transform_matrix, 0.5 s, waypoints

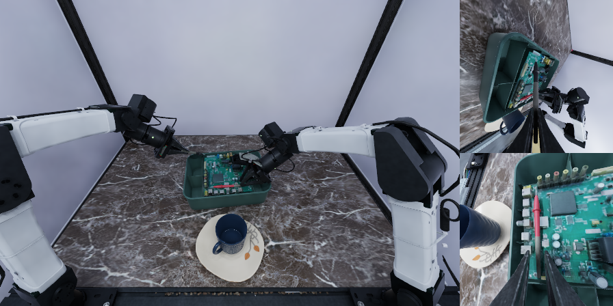R 324 -40 95, -17 74 -65, 98 7 -17, 21. L 393 161 182, 19 -74 -65, 46 -52 72, 7. Camera -86 2 578, 76 1 -65, 0 -100 -1
right matrix: 0.082 0.982 -0.170 0.324 0.670 0.071 0.739 -0.040 0.737 -0.174 -0.653 0.095; gripper: 0.021
left matrix: 0.869 0.458 0.188 0.393 0.434 -0.519 -0.737 0.161 -0.240 0.722 -0.649 0.182; gripper: 0.007

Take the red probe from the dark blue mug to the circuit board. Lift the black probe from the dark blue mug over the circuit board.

right matrix: 0.146 0.985 -0.089 0.327 0.631 -0.023 0.776 -0.043 0.762 -0.169 -0.625 0.140
left matrix: 0.839 0.452 0.302 0.380 0.507 -0.451 -0.734 0.109 -0.195 0.769 -0.608 0.203; gripper: 0.000
